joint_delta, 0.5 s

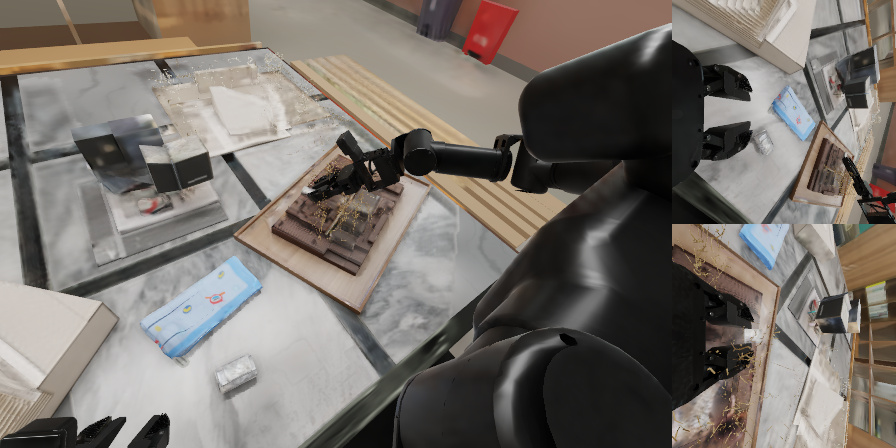R joints -49 -37 63 -88 -62 32 -8, 590 -66 105, 60 48 -64, 59 -80 -4, 29. L joints 79 48 56 -116 41 12 -41, 244 490 152, 57 -35 -74, -53 -85 0, 40. Camera 59 337 732, 46 -46 -75, -58 -80 13

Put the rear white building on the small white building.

R462660674473533477479471 L500500500500500500500501
